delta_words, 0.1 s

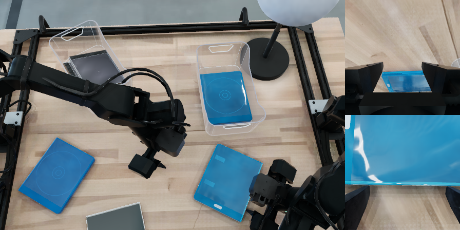R 209 792 122, -40 89 20, 44 0 90, 79. L -17 752 225, 39 89 -23, 50 0 86, 65. Camera 808, -1 91 41, 100 1 0

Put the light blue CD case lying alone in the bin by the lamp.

R left 47 up 1 away 11 tipaway 0 open 1 L right 0 tipaway 0 open 1
